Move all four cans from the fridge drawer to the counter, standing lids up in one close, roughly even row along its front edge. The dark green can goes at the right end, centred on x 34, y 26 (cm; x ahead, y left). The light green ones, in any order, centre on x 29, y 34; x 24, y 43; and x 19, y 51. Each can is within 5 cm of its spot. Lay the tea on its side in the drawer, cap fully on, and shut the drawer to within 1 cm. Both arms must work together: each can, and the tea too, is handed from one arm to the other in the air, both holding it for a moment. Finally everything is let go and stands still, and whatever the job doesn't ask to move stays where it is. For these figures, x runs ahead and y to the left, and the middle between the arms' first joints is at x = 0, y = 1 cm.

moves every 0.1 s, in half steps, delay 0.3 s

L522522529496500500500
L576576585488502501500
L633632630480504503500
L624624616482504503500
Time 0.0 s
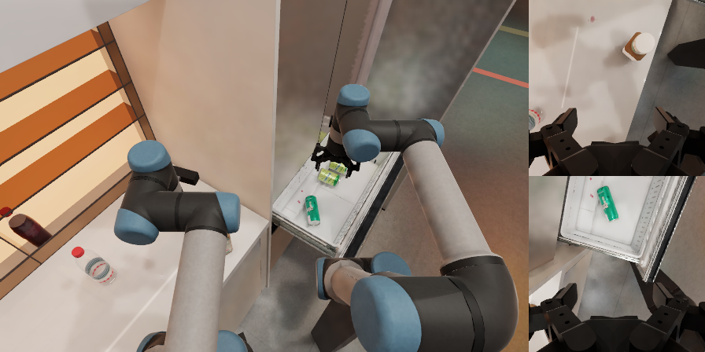C553 R554689400499600496595500470085 L442684350500600502595501470085

L627626602482504505500
L590590564486504505500
L559560536490502505500
L533536518494502502500
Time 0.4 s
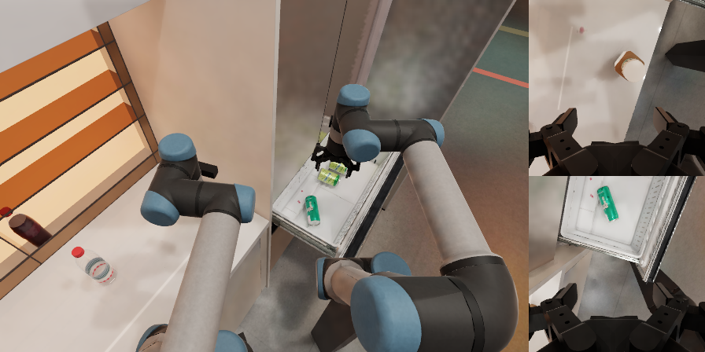C553 R554689400499600496595500470085 L453694362499600497595500469085

L516522507
L508514501
L504510498
L502506498
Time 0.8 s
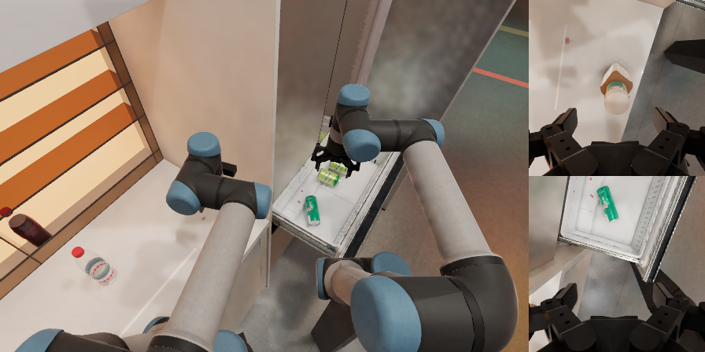C553 R554689400499600496595500470085 L462702368498600493595500468085

L500504498
hold
hold
hold
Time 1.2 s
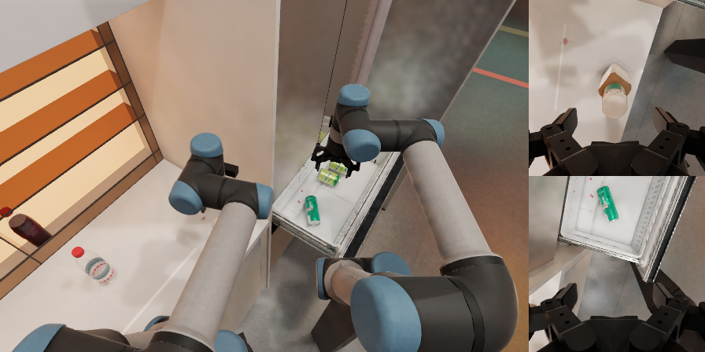C553 R554689400499600496595500470085 L463703369497600492595500468085

hold
R497492490498504502500 L498504498500500500480
R493486482496506504500 L498508498500500500480
R490480475496510506500 L498512498500500500480
R488474469495516510500 L498516498
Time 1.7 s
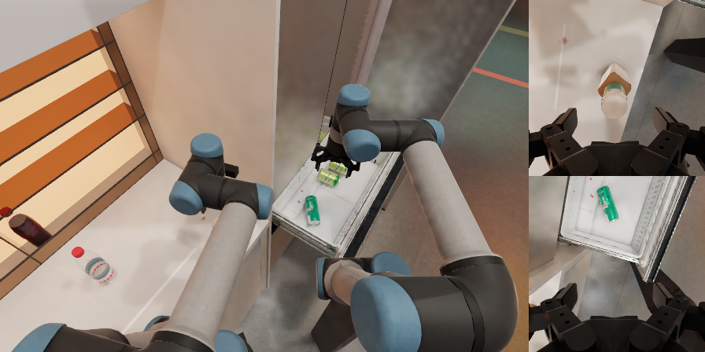C553 R554689400499600496595500470085 L463704368497600492595500468085

R488470465491522515500 L498518498500500500492
R486468463489526519500 L498520498
R490474471491522517500 L498516498
R488474469489522517500 L498516498
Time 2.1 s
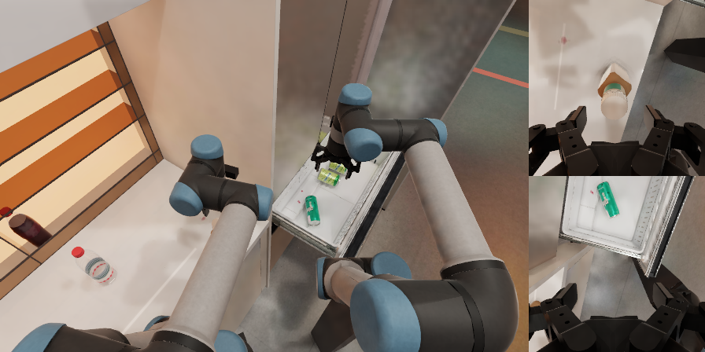C553 R553687397497600495594501467085 L463705368497600492595500468065

R488474469489524517500 L498516498
R488472467487526519500 L498518498
R486470463485530519500 L498520498
R486468463483530519500 L498520498
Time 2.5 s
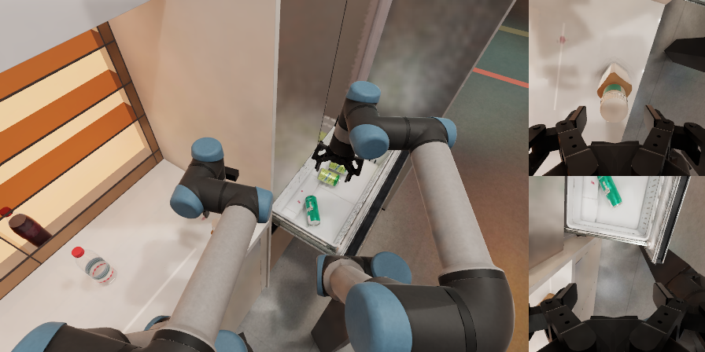C553 R551684393489599491590506458085 L463707368497600492595500468065

R485468461481532519500 L498522498
R485466461481530519500 L498524498
R485466461479530519500 L498528496
R485466461479530519500 L498530496
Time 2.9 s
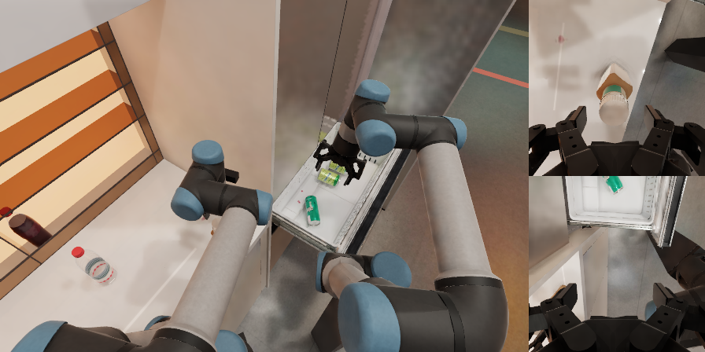C553 R550681389480597487584510447085 L463709368497600492595500468065

R486466463479530519500 L496532496
R484466463479530519500 L498534498
R484468463479530517500 L498534498
R488474471483524513500 L498526498
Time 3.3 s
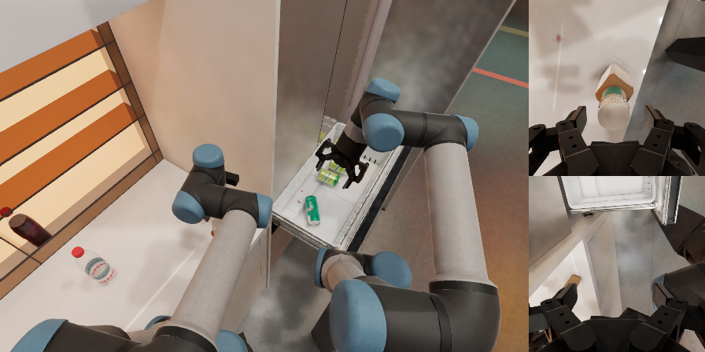C553 R548677385471594482576511436085 L462712367497600492595500468065

R488476473483522513500 L498524498
R490476475485520511500 L498522498
R490478475485520511500 L498522498
R490478475485518511500 L498522498
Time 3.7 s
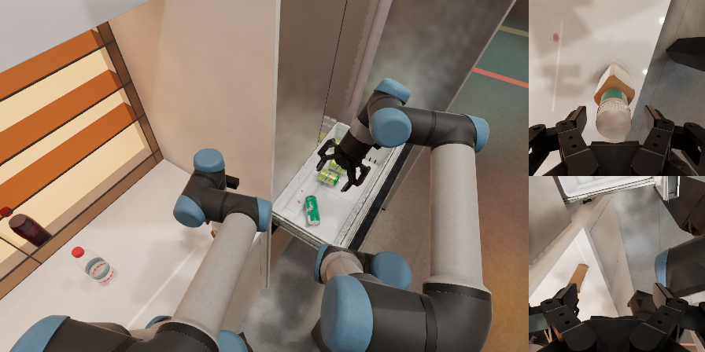C553 R547673380462590478568511427085 L462716367497600492595500467065

R491482479487516509500 L498518498
R493482480487514509500 L498518498
R493482480489512509500 L498516498
R493484482489512509500 L498516500
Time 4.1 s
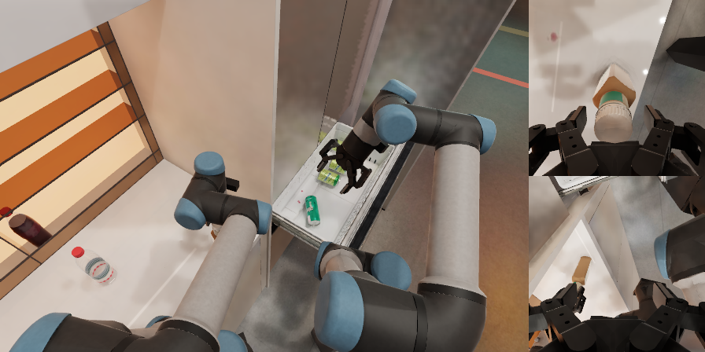C553 R545671377456586475561508421085 L462719367497600492595500467065

R493484482488512507500 L498514500
R493486484488512507500 L498514500
R493486486490510507500 L498512500
R495488486490510505500 L498512498
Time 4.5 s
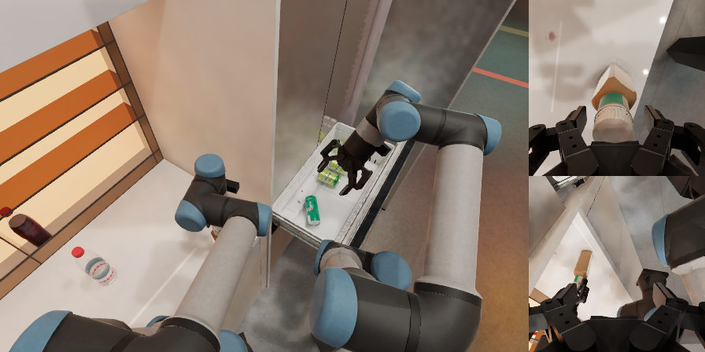C553 R545669375452583473557506418085 L462721367497600492595500467065

R495488488492508505500 L498510498
R495490490494506504500 L498508498
R495492492494506504500 L498506500500500500460
R495492492496504502500 L498504500500500500460
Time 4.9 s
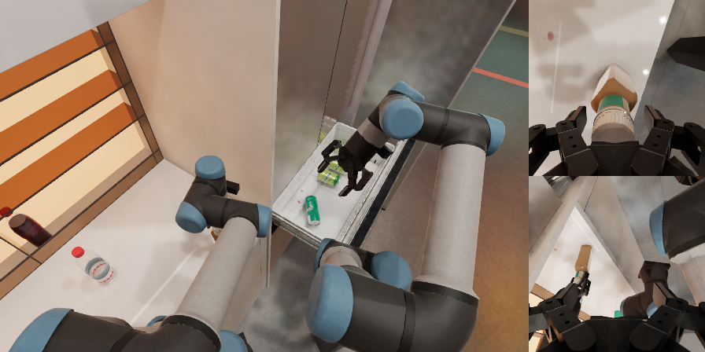C553 R544668374448581471553504415085 L462722367497600492595500467065

R497492492496504502500 L498502500500500500460
R497492492
R497494492496504502500 L498502500500500500460
R497494492 L498500500500500500460
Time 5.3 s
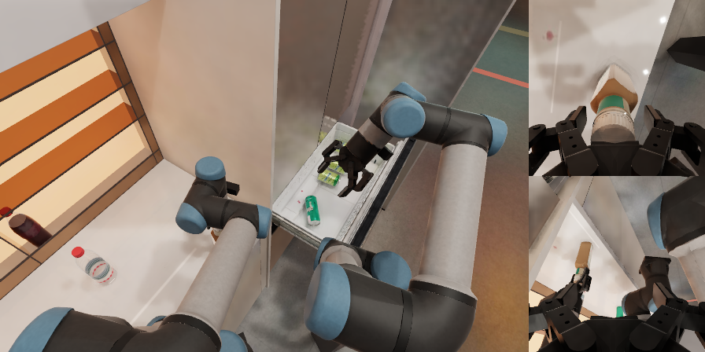C553 R544667373446579471551503414085 L462723366497600492595500467059

R495494492496504502500 L498500500500500500460
R496494494 L500500500500500500460
R496492494496504502500
R498492494
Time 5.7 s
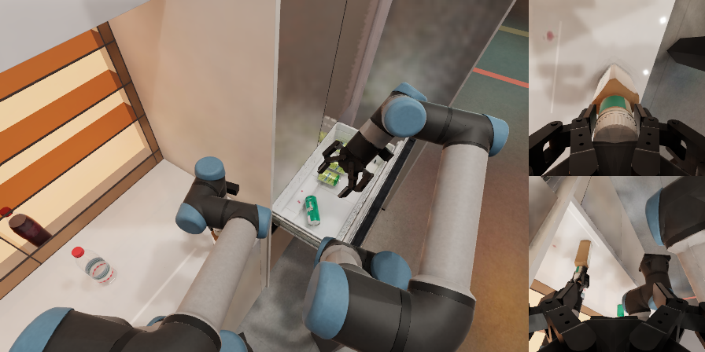C553 R543666372446578470550502413085 L462723367497600492595500467042

R497492492496504502500
R497492492
R498494494
R498496496
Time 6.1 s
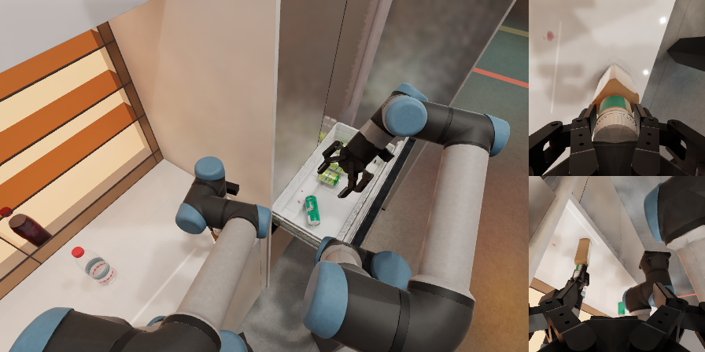C553 R543665371445577469549501413085 L462723367497600492595500467042

R498498498
hold
hold
L504486500
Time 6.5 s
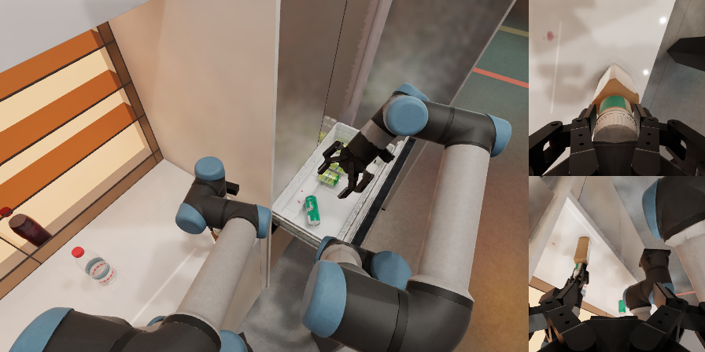C553 R543665370444577469548500412085 L462723367497600492595500467042

L508470499
L528446498
L548426499
L578402499
L600384497
L618372494504500498490
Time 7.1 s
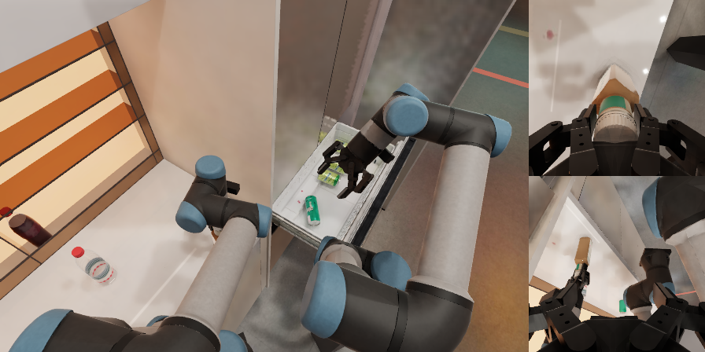C553 R543665370444577469548500412085 L463721366497600491595500468042

L596396496
L602394493506500494490
L606390493509502485490
L618380494513504477490
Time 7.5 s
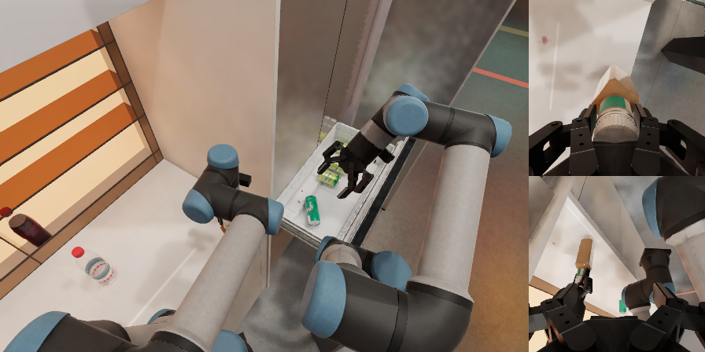C553 R543665370444577469548500412085 L473709366497600491595500468042

L630368493518506469490
L602394495516506473490
L606390493518508469490
L608388493520508467490
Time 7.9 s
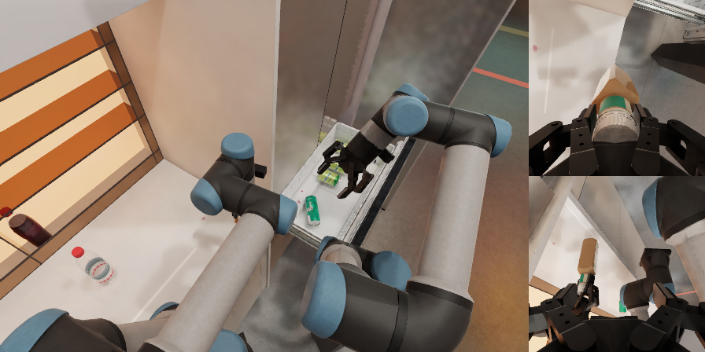C553 R543665370444577469548500412085 L486697365501600494594497467042

L620376492522508464490
L630366491525508460490
L604392493520506469490
L606388493520506467490
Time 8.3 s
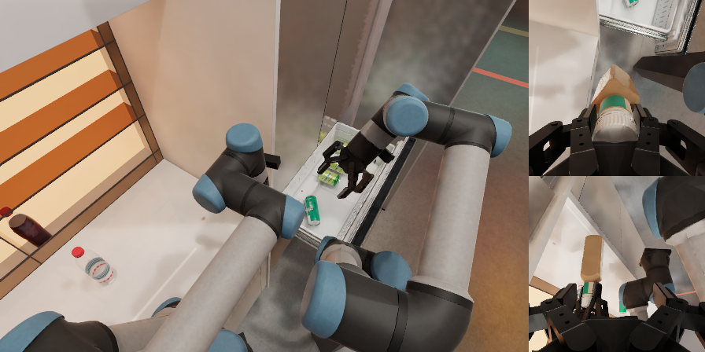C553 R543665370444577469548500412085 L498685364513599500592488464042

L600394493520506469490
L602392493520506469490
L594400494518506473490
L584408494517506477490
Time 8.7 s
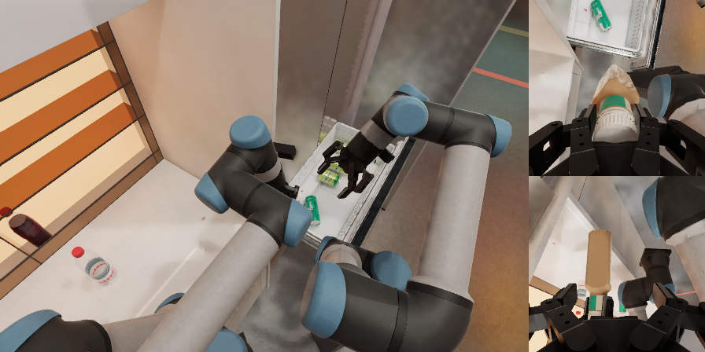C553 R543665370444577469548500412085 L512672363526596508589479460042

L564426496513504483490
L550440497509504487490
L532456498507502491490
L520468499506502494490
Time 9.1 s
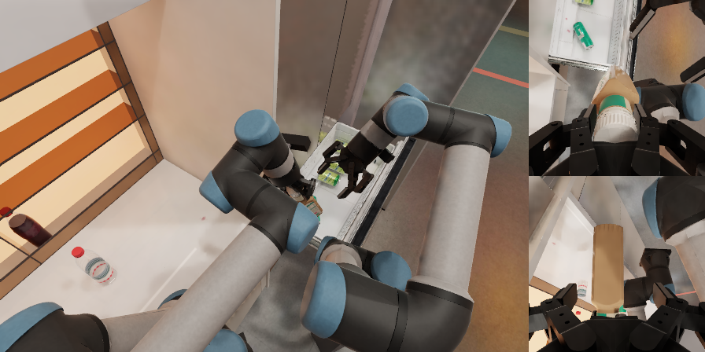C553 R543665370444577469548500412085 L523662362537592513586472457042

L512478499
L508482499
L504484500
L504486500
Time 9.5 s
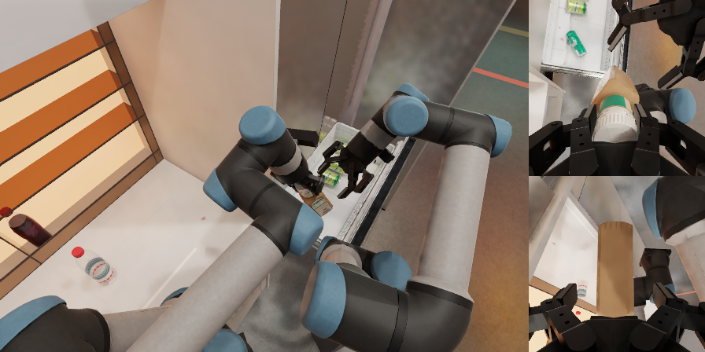C553 R543665370444577469548500412085 L527657362540591515584471455042

L502488500
L502490500
L500494500
hold
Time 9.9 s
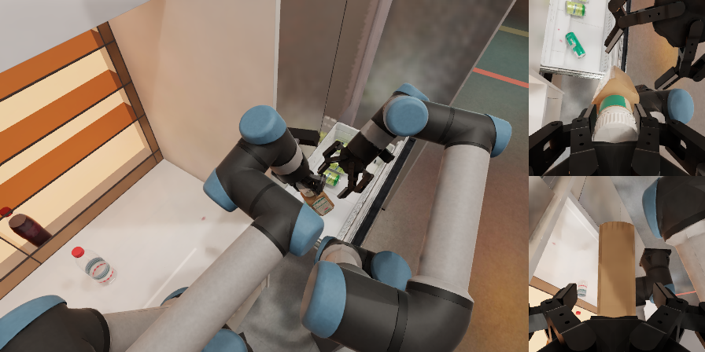C553 R543665370444577469548500412085 L528656362540590516584470455042

hold
hold
hold
hold
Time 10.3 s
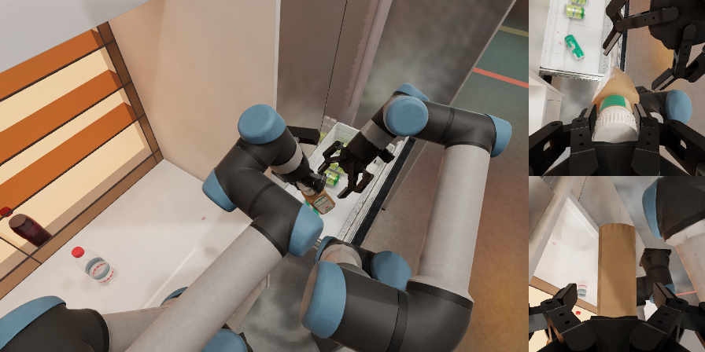C553 R543665370444577469548500412085 L528655362541590516584470454042

R494508496498502502500
R487516493
R483524491498502504500
R479528489
R481526489498500504500
R481526489
R481524489
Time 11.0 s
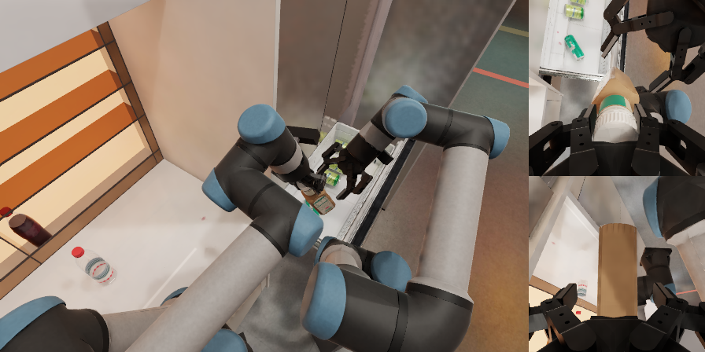C553 R542666370443576469547500412085 L528655362541590516584470454042

R483522489
R483520491
R483518491
R485518491
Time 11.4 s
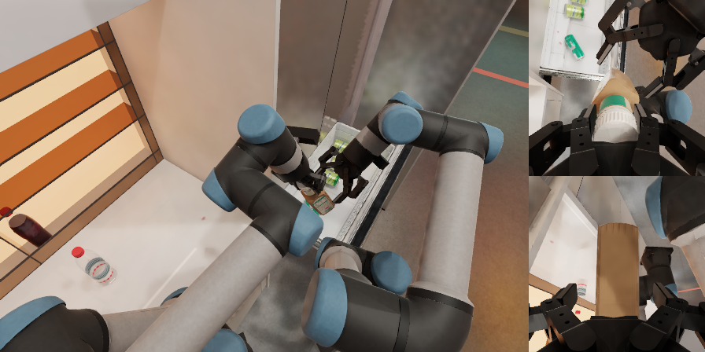C553 R540669369442575469548500412085 L528655362541590516584470454042

R486516493
R487516493
R489514493
R490512495
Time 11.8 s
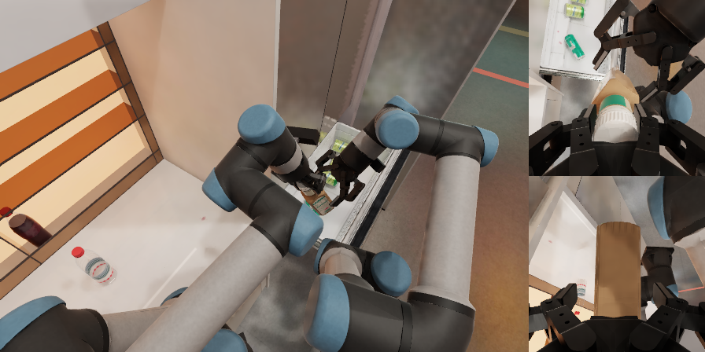C553 R538671368442575468548500412085 L528655362541590516584470454042

R490510495
R492510495
R492510495
R492508495
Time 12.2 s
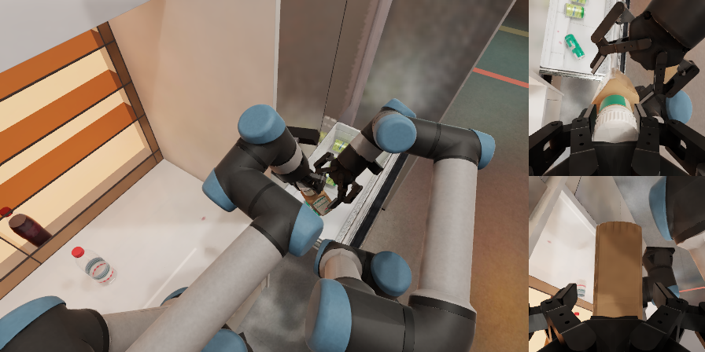C553 R537673367442575468548500412085 L528655362541590516584470454042

R492508495
R494508496
R494508496
R494508496
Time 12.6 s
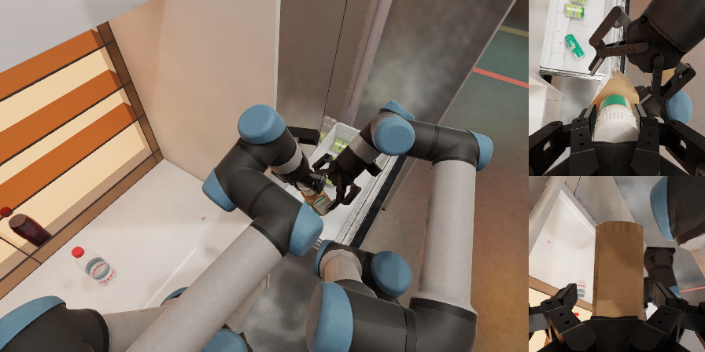C553 R536674367442575468548500412085 L528655362541590516584470454042

R494508496
R494508496
R494508496
R494506496
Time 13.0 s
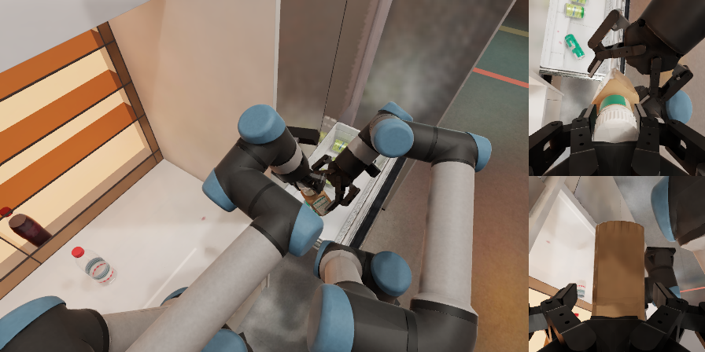C553 R535674366442575468548500412085 L528655362541590516584470454042

R494506496500502500460
R494506496500502500460
R496504496500502500460
R496504496
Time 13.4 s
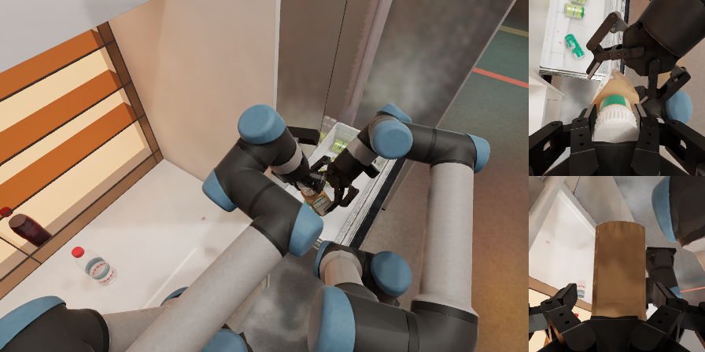C553 R535675366442575468548500412085 L528655362541590516584470454042

R498502498500500500460
R498502498500500500460
R498502498500500502460
R498500498500500502460
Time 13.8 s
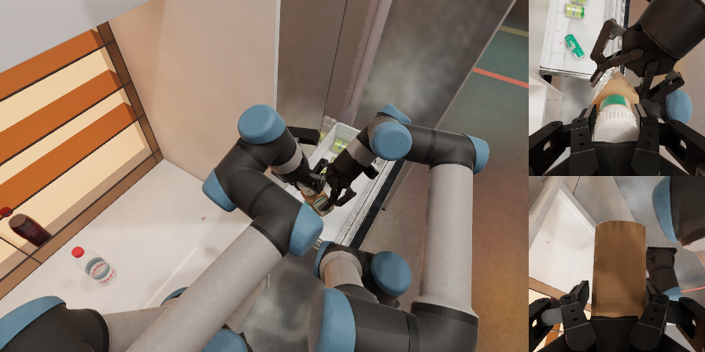C553 R535676366442575469547500412054 L528655362541590516584470454042

R498500498500500502460
hold
hold
hold
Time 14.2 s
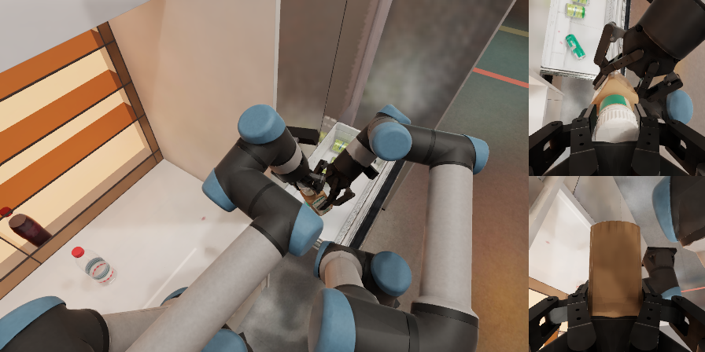C553 R534676366442575469547500412048 L527655362541590516584470454042

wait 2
L502498500498500500540
L502498498498500500540
L502498498498500500540
L502498500500500500540
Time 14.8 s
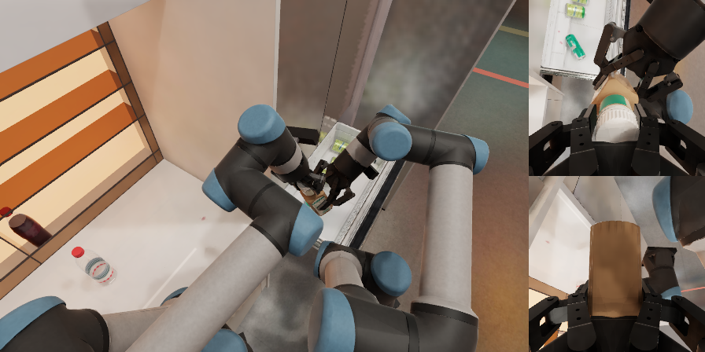C553 R534676366442575469547500412048 L527655362541590516584470454042

L496492498504506500540
L488486497508512501525
L480478495514524503510
L472472494522536505500
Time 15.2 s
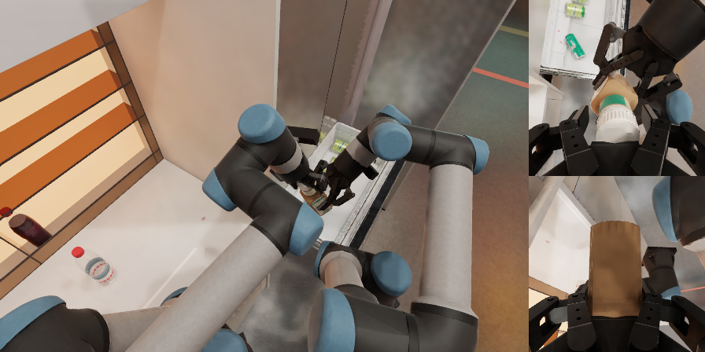C553 R534676366442575468547500412048 L528655362541590516584470455068

L467468492526544506500
L463468492530548506500
L463466492533550508500
L461466493533552508500
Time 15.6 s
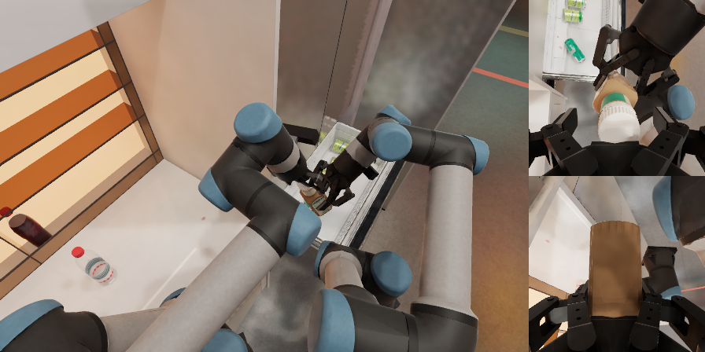C553 R534676365441575469547500412048 L526653362541589517580473446085

L461466493535552510500
L461466493535552510500
L466470494531546508500
L468472494527540508500
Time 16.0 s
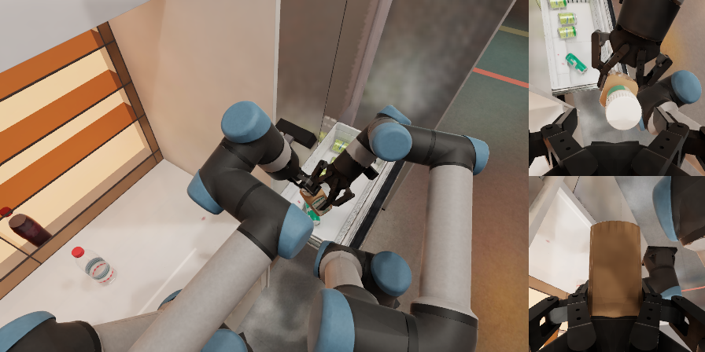C553 R534676365441575469547500412048 L522649361543588520567484428085

L476480496518528507500
L484486497510518503500
L490492499506510502500
L494496498
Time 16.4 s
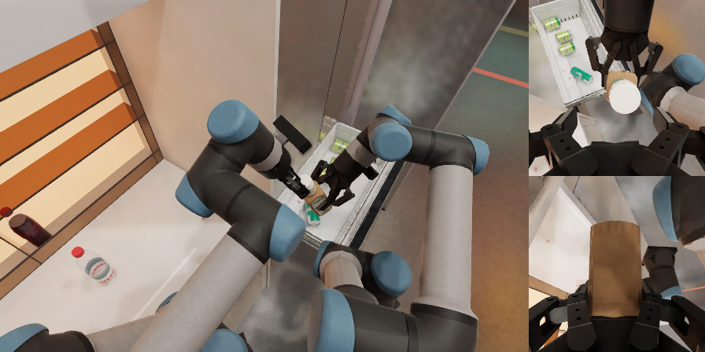C553 R534676365441575469547500412048 L518645360544587523552496415085

L496498498
hold
R502502506500500498490
R511508517498502494490
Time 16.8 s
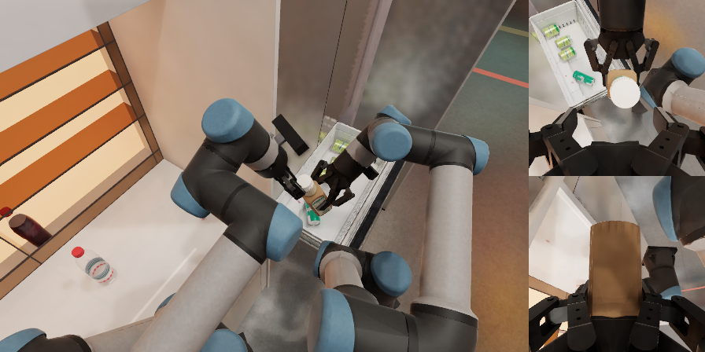C553 R534676365441575469547500412048 L517644360544587523547500412085

R522518537495504490490
R536530562491506485490
R552544589489508479490
R566560614486512471490
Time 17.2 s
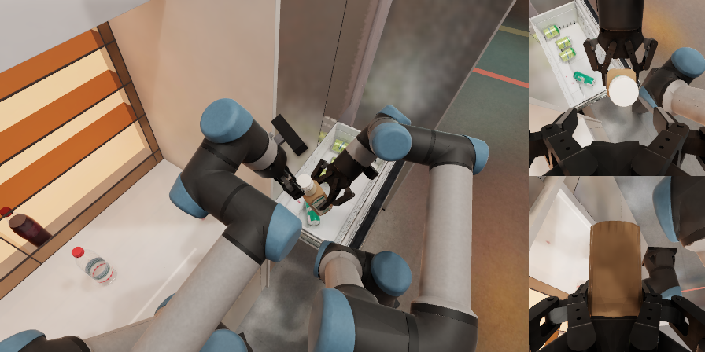C553 R535676366442575469547500412048 L516644360545586524547500412085

R579578639486514465490
R591598662485518459490
R600618680485522453490
R605642695485526449490
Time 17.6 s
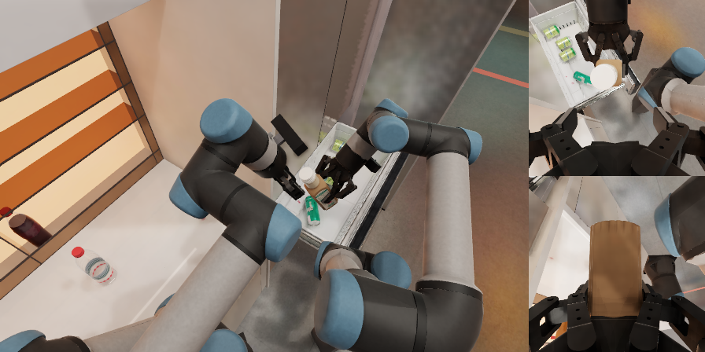C553 R540681376447578467544492410048 L516644360545586524547500412085

R582614653487522461490
R585632659489524457490
R585654667491526454490
R594684682492532446490
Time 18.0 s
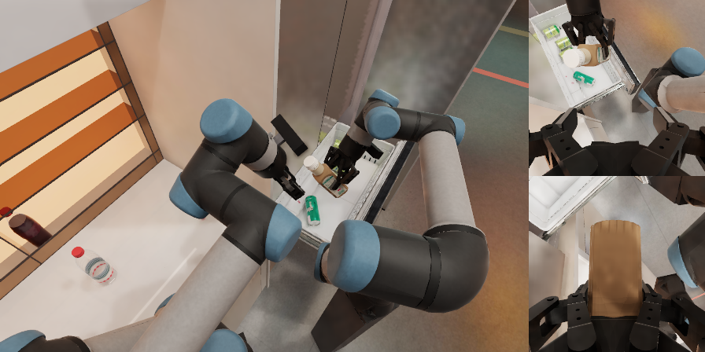C553 R552694396459584466533479408048 L516644360544586524547500412085

R574652645495526456490
R576674649497528454490
R576694649499532450490
R558658616499526460490
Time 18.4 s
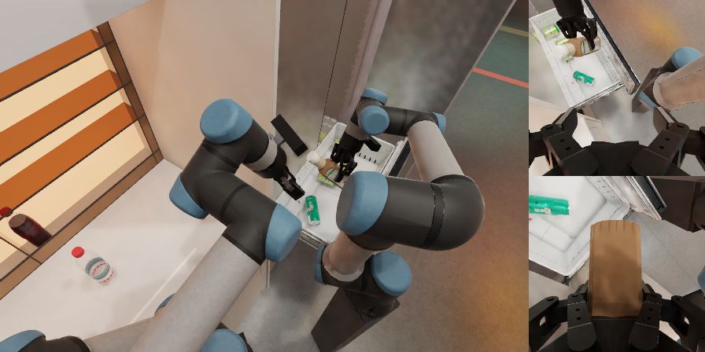C553 R562712416472589465518469406048 L516644360544586524547500412085

R562682622503530456490
R562702620505534454490
R564730622509538447490
R550686595507530457490
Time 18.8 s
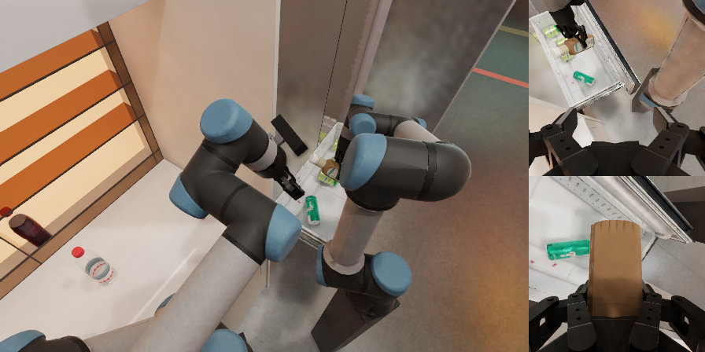C553 R570730431484593467502466406048 L516644360544586524547500412085

R548696587509532457490
R545702575511534457490
R545714569515536455490
R544722559517538455490
